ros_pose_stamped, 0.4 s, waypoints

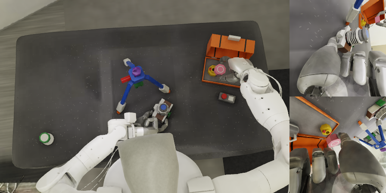R 517 -355 100, 11 38 -92, -94 33 3, 44, tips -52 -71 198, -49 -124 197, -23 -77 97, -4 -81 91, 15 -88 82. L 360 -60 28, 76 -57 -31, -59 -81 2, 59, tips -51 64 200, -50 137 199, -21 75 100, -1 76 94, 18 83 84. Camera 75 26 1538, 24 -2 -97, -10 -100 0
right_pose: {position: {x: 0.5175, y: -0.3549, z: 0.0998}, orientation: {x: -0.566, y: 0.799, z: 0.127, w: 0.156}}
right_gripper: {position: 0.0445}
right_thumb: {thumb_x: -0.0516, thumb_y: -0.0708, thumb_z: 0.1978}
right_index: {index_x: -0.0487, index_y: -0.1243, index_z: 0.1971}
right_middle: {middle_x: -0.0231, middle_y: -0.0775, middle_z: 0.0969}
right_ring: {ring_x: -0.0036, ring_y: -0.0806, ring_z: 0.0908}
right_little: {little_x: 0.0154, little_y: -0.0876, little_z: 0.0819}
left_pose: {position: {x: 0.3596, y: -0.0602, z: 0.0275}, orientation: {x: 0.772, y: -0.245, z: 0.555, w: 0.190}}
left_gripper: {position: 0.0595}
left_thumb: {thumb_x: -0.0510, thumb_y: 0.0644, thumb_z: 0.2000}
left_index: {index_x: -0.0502, index_y: 0.1371, index_z: 0.1995}
left_middle: {middle_x: -0.0205, middle_y: 0.0753, middle_z: 0.1005}
left_ring: {ring_x: -0.0010, ring_y: 0.0760, ring_z: 0.0944}
left_little: {little_x: 0.0182, little_y: 0.0828, little_z: 0.0844}

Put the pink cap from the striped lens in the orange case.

right_pose: {position: {x: 0.5179, y: -0.3959, z: 0.0925}, orientation: {x: -0.520, y: 0.832, z: 0.118, w: 0.157}}
right_gripper: {position: 0.0312}
right_thumb: {thumb_x: -0.0520, thumb_y: -0.0700, thumb_z: 0.1979}
right_index: {index_x: -0.0485, index_y: -0.1238, index_z: 0.1970}
left_pose: {position: {x: 0.3594, y: -0.0605, z: 0.0277}, orientation: {x: 0.773, y: -0.246, z: 0.554, w: 0.190}}
left_gripper: {position: 0.0431}
left_thumb: {thumb_x: -0.0511, thumb_y: 0.0641, thumb_z: 0.2000}
left_index: {index_x: -0.0500, index_y: 0.1365, index_z: 0.1995}
left_middle: {middle_x: -0.0206, middle_y: 0.0753, middle_z: 0.1004}
left_ring: {ring_x: -0.0010, ring_y: 0.0761, ring_z: 0.0943}
